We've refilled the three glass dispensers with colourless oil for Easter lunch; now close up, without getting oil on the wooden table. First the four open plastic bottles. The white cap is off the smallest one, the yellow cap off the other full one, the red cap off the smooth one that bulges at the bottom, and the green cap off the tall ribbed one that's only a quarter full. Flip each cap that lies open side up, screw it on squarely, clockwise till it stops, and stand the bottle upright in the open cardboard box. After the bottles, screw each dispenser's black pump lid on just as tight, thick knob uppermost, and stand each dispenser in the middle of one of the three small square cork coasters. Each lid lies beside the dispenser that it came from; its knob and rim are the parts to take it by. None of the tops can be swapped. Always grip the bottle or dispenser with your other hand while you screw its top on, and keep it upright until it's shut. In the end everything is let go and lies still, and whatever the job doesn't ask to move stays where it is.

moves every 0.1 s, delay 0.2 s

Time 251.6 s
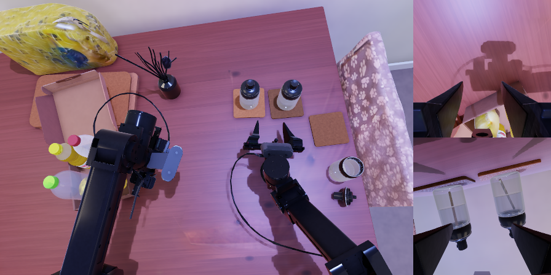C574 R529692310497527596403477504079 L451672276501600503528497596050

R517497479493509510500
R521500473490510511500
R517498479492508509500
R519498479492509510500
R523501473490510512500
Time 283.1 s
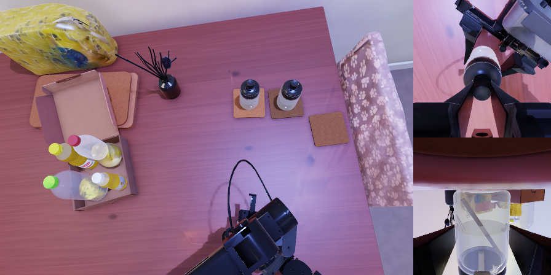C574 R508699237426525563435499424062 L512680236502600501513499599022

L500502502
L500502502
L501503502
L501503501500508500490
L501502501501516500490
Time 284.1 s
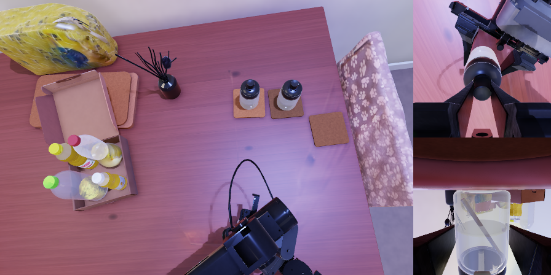C574 R508699237426525563435499424062 L512680236502600501520499598022

L502500501501501499529
L502500501501500499529
L501497500500500499524
R503501503 L499494497498500500506
R504501503500503499490 L499488496
R503500503 L498486496
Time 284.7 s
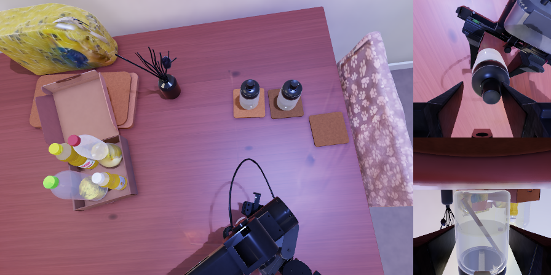C574 R507699236424525561437499422062 L513680237503600503521496598049

R502498502 L492485499498496501500
R501496500 L487484504498493501500
R503491503499501499490 L487489505498493501500
R506489506499502499490 L489495505498494501500
R515490516499506499490 L491500503498496501500
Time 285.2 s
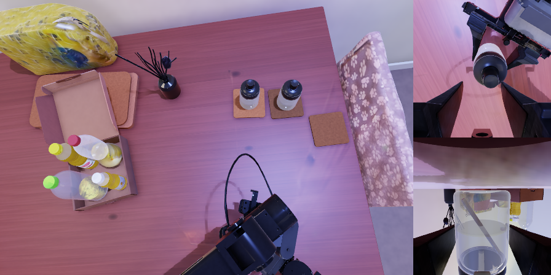C574 R508696237426525562435499424062 L510672239504600504516496599050

R521492523499509499490 L492500504498496501500
R520494522499508499490 L493500503498497501500
R520495522499509500490 L494500503498497500500
R523496525499510500490 L494501503498497500500
R526495528500511500490 L493501503498497500500
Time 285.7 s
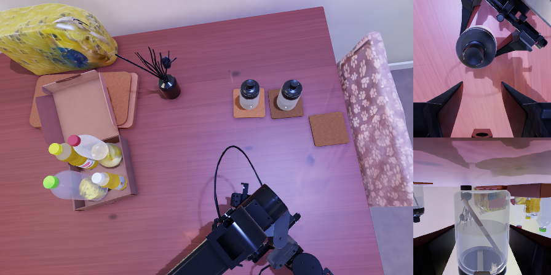C574 R515692245434526570427499431062 L507672242503600504512496599050

R517496519500507500490 L496501501
R516498519500507500490 L496500501
R520499523500509500490 L495500502498498500500
R527499530500513500490 L494500503498497500500
R518500520499509500490 L495501501
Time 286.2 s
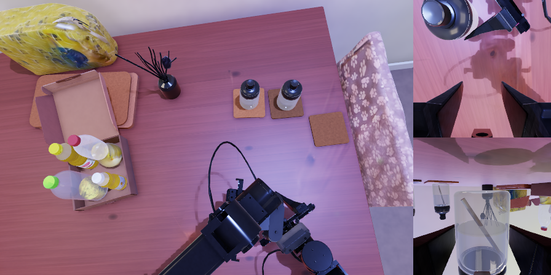C574 R525690256444526579418499443062 L505672244503600503509496600050

R517501520499508500490 L495501501
R520502523499509501490 L495501501498498500500
R527502529499512501490 L493501502498497500500
R518501520500509501490 L495501501498497500500
R517501520500509500490 L496500501
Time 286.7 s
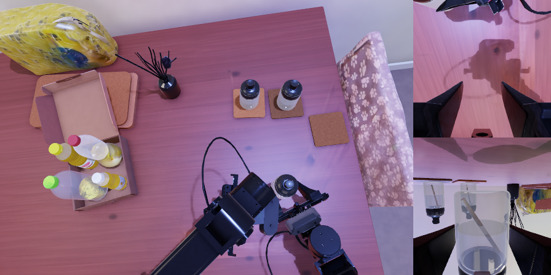C574 R535690268458526587410499457062 L502672247502600504506496600050

R520501524499509500490 L495500501499497500500
R527500530500512501490 L494500503499497500500
R520502520499509501490 L495499502
R518503519499508501490 L495499502499497500500
R520501524500509501490 L495499502499497500500
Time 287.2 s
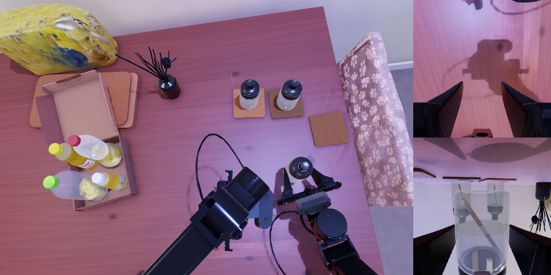C574 R545690279473526593404500472062 L500672249502600503503497600050

R527501530500512501490 L493499503498497500500
R519502520499509500490 L495499502
R519501519499508500490 L495500501
R521502523499508501490 L495501500498498500500
R527502529499511501490 L494501501498497500500
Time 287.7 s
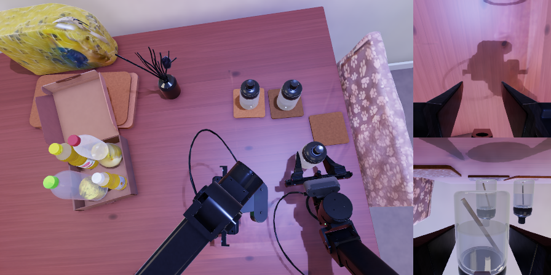C574 R554690290486525596401499486062 L498671251502600504500496600050

R519502519499508501490 L496501500
R518502519499508500490 L497500500
R521502524499509501490 L497500500498498500500
R528502529499512501490 L496500501498497500500
R520503518499509501490 L497500500
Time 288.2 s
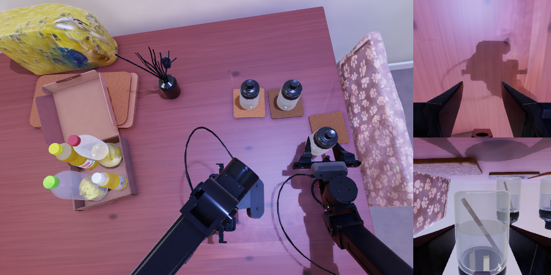C574 R564690302499525597400499500062 L496671253502600504498496600050

R517505516499507500490 L497500500
R516506518499507500490 L497500499
R518505519499508501490 L497501499
R516504514499507501490 L498501499498498500500
R510509509499504501490 L498501500
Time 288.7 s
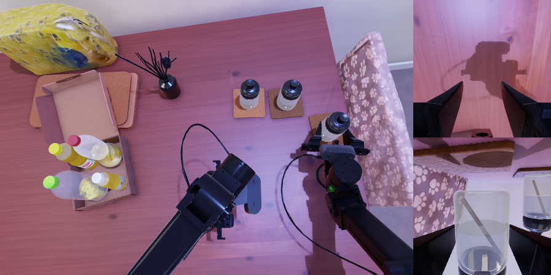C574 R572690310511525596401499511062 L494671255502600504496496600050

R506512506499503500490 L497501500
R505512505 L497500499
R503508504 L498500499
R502506503 L499501498
R501507502 L499501498
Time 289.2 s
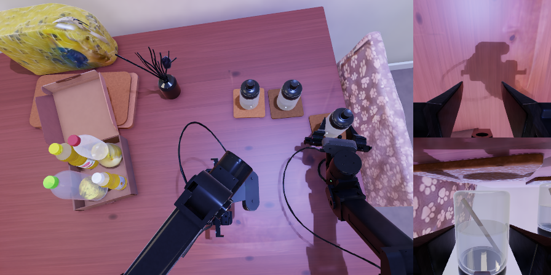C574 R576694314516527595401500516062 L493671256502600504495496600050

R501507501 L499501498498499500500
R501506501 L499501498
R501506501 L499501498
R501505500 L499501498
R501504500 L499501498
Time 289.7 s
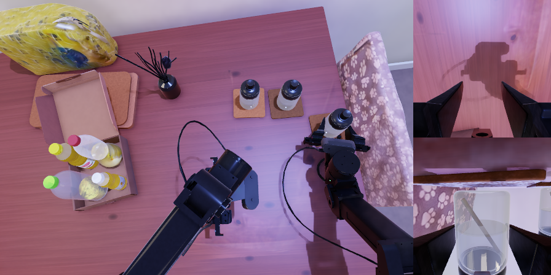C574 R576697314516526595401499516062 L493671256502600504495496600050

R501503500
R501503500
R501503500
R501503500
R501503500
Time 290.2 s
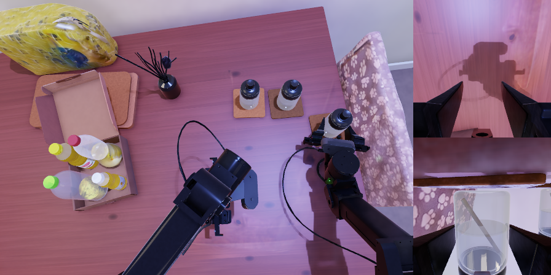C574 R576697314516526595401499516062 L493672256502600502494498600050

hold
hold
hold
R500501500500500501518
R500501500500500500518
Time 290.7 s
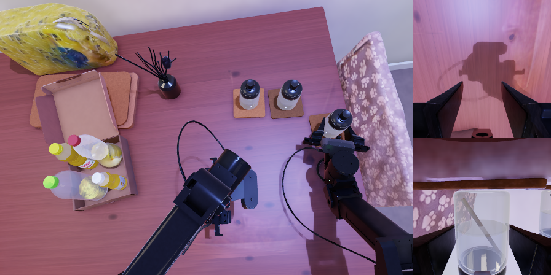C574 R576697314516526595401499517062 L493672256502600502494498600050

R500501500499500500516
R500506498497500500500
R498505491497500500500
R497500483
R494493473
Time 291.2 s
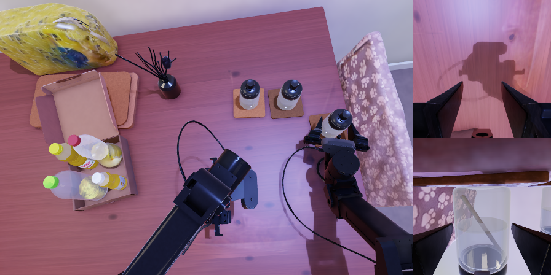C574 R577697314517525595402498518079 L493672256502600502494498600050

R492487468
R493486468
R493479464
R493471460
R494475470
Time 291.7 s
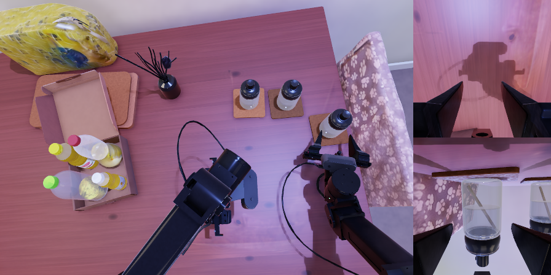C574 R574693301516525595402499517079 L493672256502600502494498600050

R496486480
R498498489497500500500
R499500495
R499503498
R499502498
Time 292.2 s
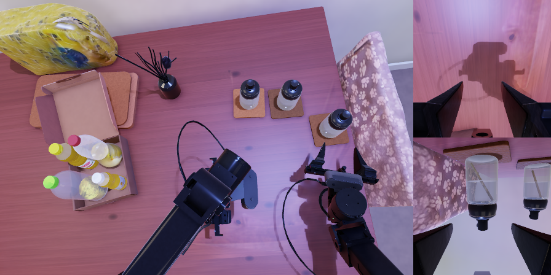C574 R573683291517524596402498518079 L493672256502600502494498600050

R500501499
R499502498
R499501499
hold
hold
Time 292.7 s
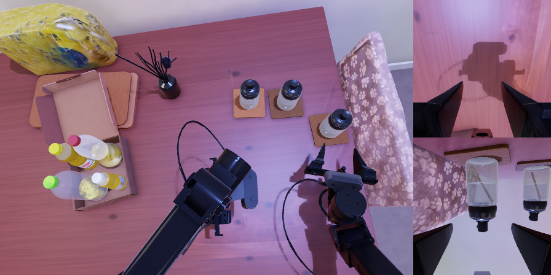C574 R573684290517526595402498518079 L493672256502600502494498600050

hold
hold
hold
hold
hold
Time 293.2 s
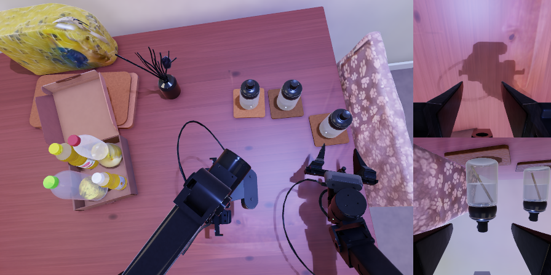C574 R573684290517526595402498518079 L493672256502600502494498600050

hold
hold
hold
hold
hold
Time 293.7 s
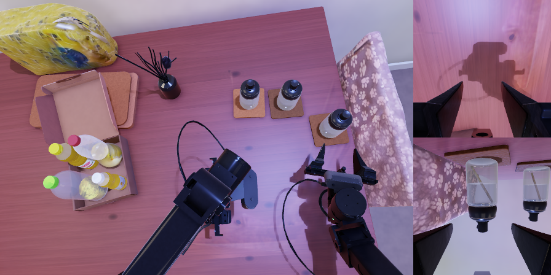C574 R573684290517526595402498518079 L493672256502600502494498600050

hold
hold
hold
hold
hold
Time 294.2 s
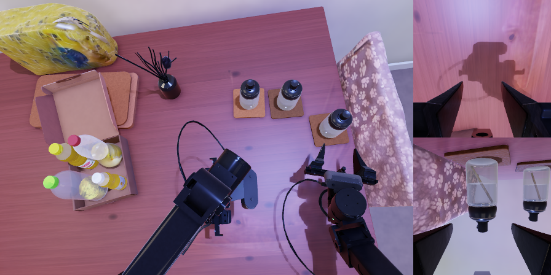C574 R573684290517526595402498518079 L493672256502600502494498600050

done
